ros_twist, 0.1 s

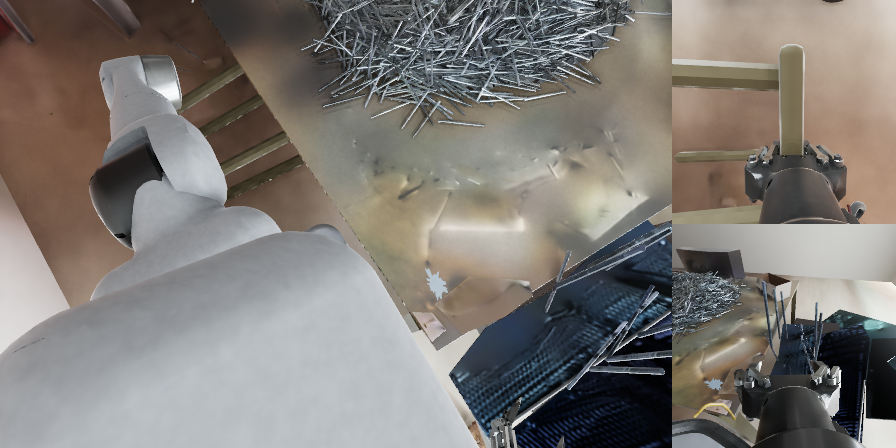R 301 -316 755, 78 24 -58, 29 -96 -1, 88. L -64 604 244, -3 6 -100, -100 -2 2, 30. Camera 96 -2 1627, 9 15 -98, 87 -50 0

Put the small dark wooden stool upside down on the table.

right_twist: {linear: {x: 0.000, y: 0.000, z: 0.000}, angular: {x: 0.00, y: 0.00, z: 0.00}}
right_gripper: {position: 0.088}
left_twist: {linear: {x: -0.158, y: 0.030, z: 0.097}, angular: {x: -0.08, y: 0.11, z: -0.38}}
left_gripper: {position: 0.000}
